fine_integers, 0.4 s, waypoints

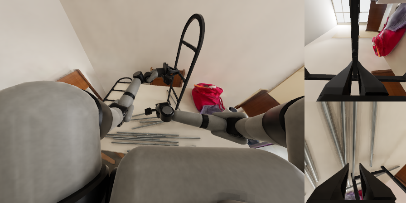R 441 -2 68, 25 -2 -97, 96 14 25, 27. L 588 -96 339, 15 -99 1, 0 -1 -100, 12. Base. Camera 68 61 599, 69 0 -72, 2 -100 2
44118,-232,6763,19208,22100,2312,2721,58818,-9642,33861,-1614,21320,-21475,1162,0,0,0

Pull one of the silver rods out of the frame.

43976,-554,6656,19208,22100,2312,2802,58895,-9630,33859,-1673,21217,-21481,0,0,0,-7
